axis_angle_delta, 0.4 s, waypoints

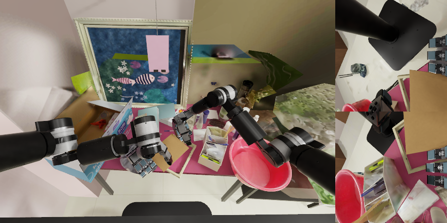R 493 -116 135, -71 -44 -55, -68 21 70, 114, tips -111 -40 144, -160 -172 130, -135 -195 131, -108 -213 123. L 353 24 139, -50 -68 -53, -10 66 -74, 114, tips -112 42 144, -161 174 129, -135 195 129, -109 215 121. Base. Camera 43 0 842, 68 -1 -74, -1 -100 0

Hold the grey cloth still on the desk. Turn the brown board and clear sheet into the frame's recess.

right position: 1.2 -1.1 -0.3; rotation: 0.00 -0.02 1.00 4.9; thumb: 0.0 0.0 0.0; index: 0.0 0.0 0.0; middle: -0.1 -0.1 0.0; ring: 0.0 -0.1 0.0
left position: 0.1 -2.4 -0.5; rotation: 0.08 0.01 1.00 5.0; thumb: 0.0 0.0 0.0; middle: 0.0 0.0 0.0; ring: 0.0 0.0 0.0
base: 0.0 0.0 0.0
